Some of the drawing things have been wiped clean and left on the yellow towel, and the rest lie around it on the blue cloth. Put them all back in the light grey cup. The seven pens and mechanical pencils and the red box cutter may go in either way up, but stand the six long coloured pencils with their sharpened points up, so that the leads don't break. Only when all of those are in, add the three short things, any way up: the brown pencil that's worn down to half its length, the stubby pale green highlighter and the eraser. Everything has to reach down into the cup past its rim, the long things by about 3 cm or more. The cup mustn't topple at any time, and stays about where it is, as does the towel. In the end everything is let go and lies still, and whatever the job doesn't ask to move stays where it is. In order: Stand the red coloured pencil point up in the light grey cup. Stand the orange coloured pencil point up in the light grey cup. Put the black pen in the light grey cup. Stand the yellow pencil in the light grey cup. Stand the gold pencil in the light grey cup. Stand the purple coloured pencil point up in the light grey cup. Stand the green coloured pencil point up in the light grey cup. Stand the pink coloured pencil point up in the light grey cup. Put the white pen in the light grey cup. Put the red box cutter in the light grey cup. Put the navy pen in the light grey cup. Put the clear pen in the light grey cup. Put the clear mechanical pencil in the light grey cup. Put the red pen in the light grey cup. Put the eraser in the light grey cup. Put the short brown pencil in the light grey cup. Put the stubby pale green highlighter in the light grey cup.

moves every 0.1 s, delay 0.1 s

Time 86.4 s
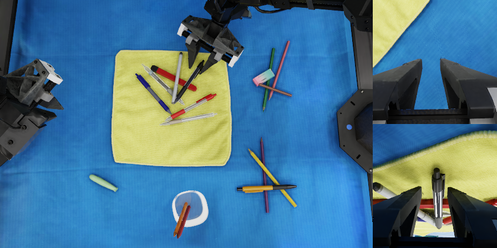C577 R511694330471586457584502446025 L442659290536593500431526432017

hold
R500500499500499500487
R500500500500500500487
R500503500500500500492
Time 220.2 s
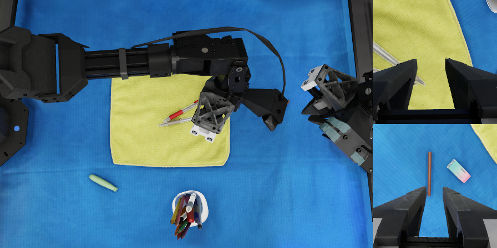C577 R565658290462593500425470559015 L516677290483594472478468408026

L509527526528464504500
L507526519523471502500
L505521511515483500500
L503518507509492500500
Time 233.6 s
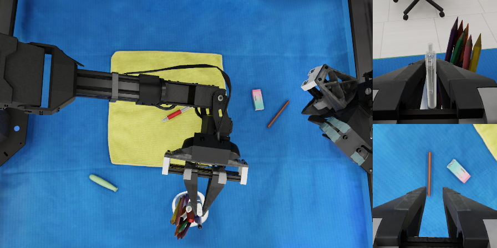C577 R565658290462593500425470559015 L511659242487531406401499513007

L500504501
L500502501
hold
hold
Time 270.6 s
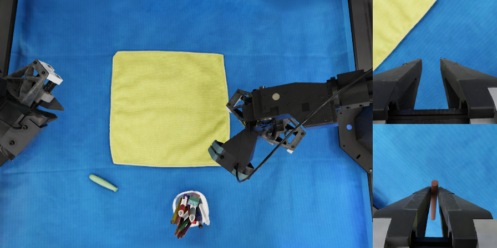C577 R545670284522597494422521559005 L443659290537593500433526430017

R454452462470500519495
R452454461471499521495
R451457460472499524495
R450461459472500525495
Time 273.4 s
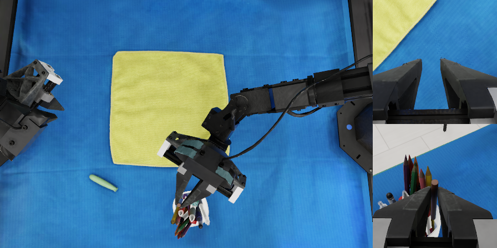C577 R502652247453551428415495553005 L443659290537593500433526430017

hold
hold
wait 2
R500503500
R499506499
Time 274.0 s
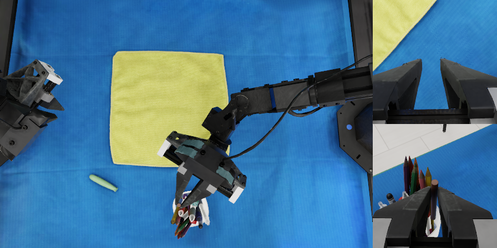C577 R502651247453551428415495553005 L443659290537593500433526430017

R500507499
R500510499
R501514499
R501517500
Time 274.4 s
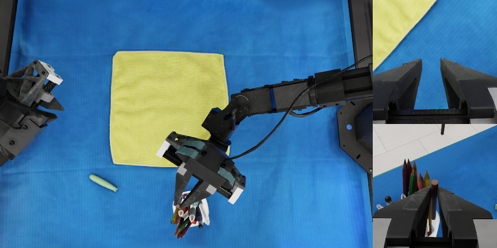C577 R501651247451550428415493552005 L443659290537593500433526430017

R501519501
R501521502500500497495
R501519502500500497495
R501520502500500496495
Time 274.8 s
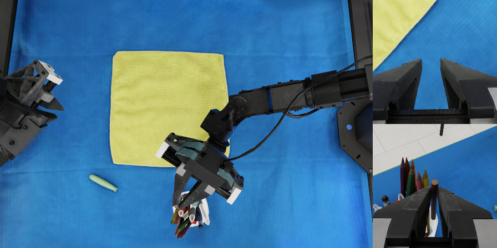C577 R501653247451549428415492552005 L443659290537593500433526430017

R501521503500500496495
R501520504500500497495
R501519504500501497495
R502520503500501496495
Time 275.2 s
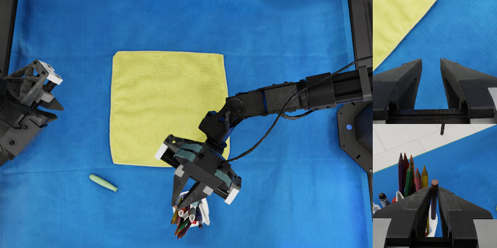C577 R500655246452549428415492551005 L443659290537593500433526430017

R502520504500501496495
R503522504500501496495
R504525504500501496495
R500500500500500500495
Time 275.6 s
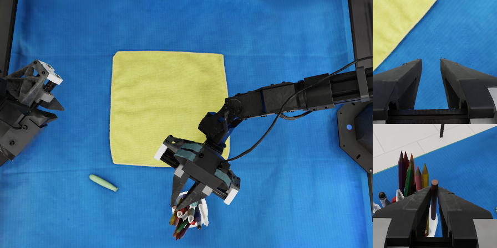C577 R500655246451547427415492552005 L443659290537593500433526430017

R500500500500500500495
hold
R501503501
R501503501
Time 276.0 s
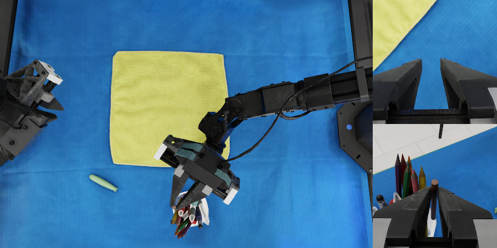C577 R500655246451547427415491552005 L443659290537593500433526430017

R503501501
R505499501
R505497500500500498495
R508498500
R509498500501500497495
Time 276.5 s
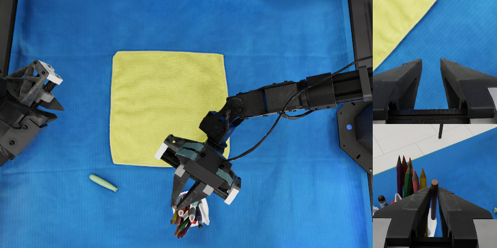C577 R500654246451548427415491552005 L443659290537593500433526430017

R508498500
R507503500501500496495
R507508499500500495495
R506508499500500496495
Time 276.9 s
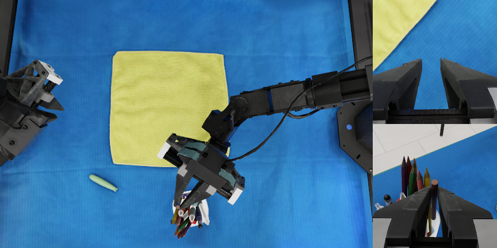C577 R502653246452550428415493552005 L443659290537593500433526430017

R504510500500500497495
R503511500
R502512501
R501513502
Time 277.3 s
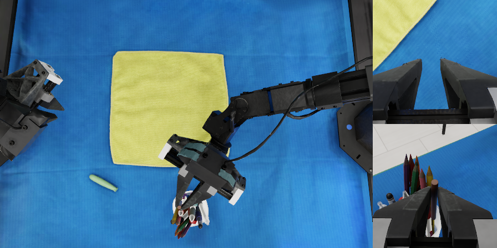C577 R502653246452550428415494552005 L443659290537593500433526430017

R499516504500500497495
R499516504500500497495
R499516504
R498515505
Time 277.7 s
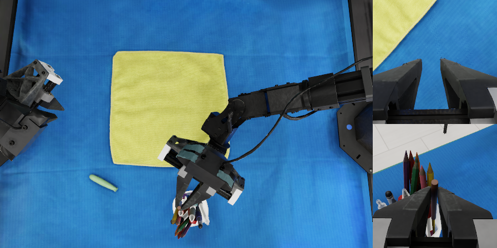C577 R502656246453550427414494551005 L443659290537593500433526430017

R498514505
R499515505500502497495
R500516504
R500517504
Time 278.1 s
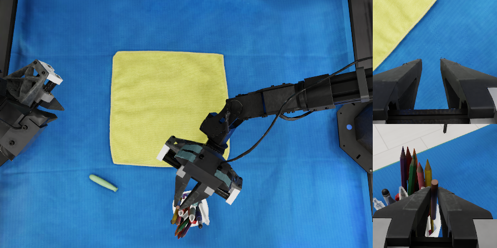C577 R501658246452550428415494552005 L443659290537593500433526430017

R501518504
R501518504
R502518504
R502518504
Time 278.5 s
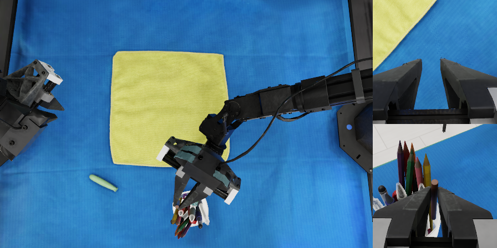C577 R501660246453550428415494552005 L443659290537593500433526430017

R502518504
R502518504
R502518504
R502518504
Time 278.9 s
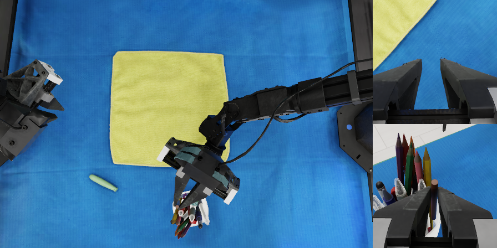C577 R501662246452550428415494552005 L443659290537593500433526430017

R502517504
R502518504
R502519504
R502518504
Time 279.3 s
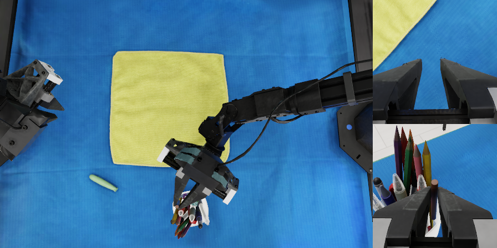C577 R501665246452550428415494552005 L443659290537593500433526430017

R503517504
R503518504
R502517504
R502514504
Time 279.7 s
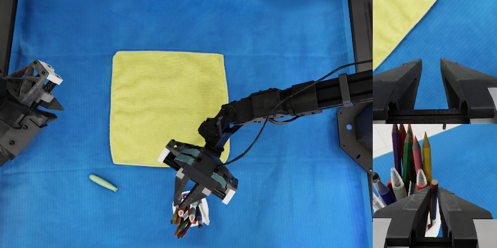C577 R501667246452550428415494552005 L443659290537593500433526430017

R502512504
R503511504
R503511504
R503510504
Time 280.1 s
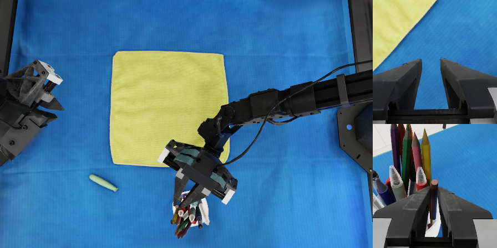C577 R501668246453550428415495552005 L443659290537593500433526430017

R502508503
R501505503
R500502501
hold
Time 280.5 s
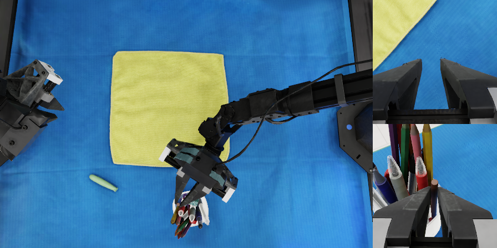C577 R501670247453551428415496553005 L443659290537593500433526430017

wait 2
R500500500500499500514
R500499500500499500509
R500499500500500500506
hold
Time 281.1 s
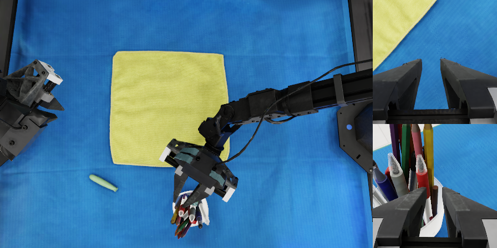C577 R502671247454552428415496552014 L443659290537593500433526430017

hold
hold
R504494505 L501500495501506499516
R507488511 L503499490503512498516
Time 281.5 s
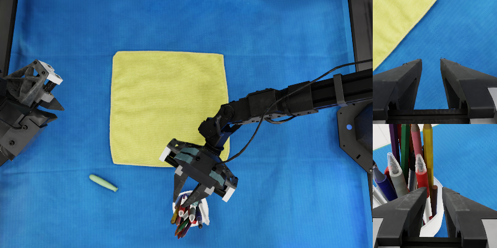C577 R502671248454552428415496552014 L443658290537593500432526431023

R524478526505497497500 L505502483509529494509
R538470537510494493500 L507505478515543491500
R552472543517494490500 L506511477520552491500
R560479545522496488500 L507514476523555491500
